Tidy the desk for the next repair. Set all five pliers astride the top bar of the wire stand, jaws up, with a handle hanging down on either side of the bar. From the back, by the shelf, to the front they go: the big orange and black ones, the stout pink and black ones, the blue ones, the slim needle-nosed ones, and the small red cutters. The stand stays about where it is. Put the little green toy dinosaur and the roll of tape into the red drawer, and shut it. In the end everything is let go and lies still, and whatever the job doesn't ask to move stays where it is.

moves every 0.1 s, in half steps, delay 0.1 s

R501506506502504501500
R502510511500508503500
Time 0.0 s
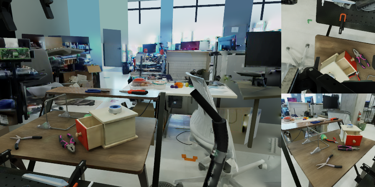C514 R439492357526596506404526509088e388434237

R503522527504514505500
R505534541504520508500
R508550560505526511460
R513564574503532512460
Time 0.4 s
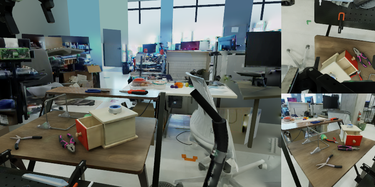C514 R438496360525597506404524516086e388430241

R517580592505538514460
R521590604504542515467
R522604620503544517476
R524612631503546517486
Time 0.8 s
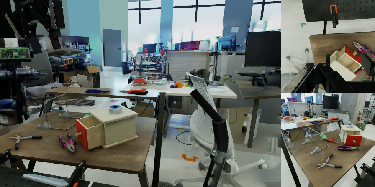C514 R440508372519598505407516534048e392421256

R525620639501546516495
R527626643499544514500
R526630645498544516500
R524634644498544516500
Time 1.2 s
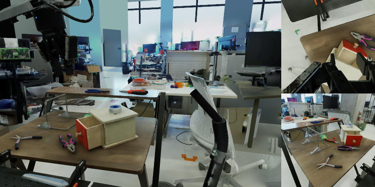C514 R442526389513599503416509553043e399414282

R525634636499542514500
R524632631499542514500
R520624616501540513500
R520614606501536513500
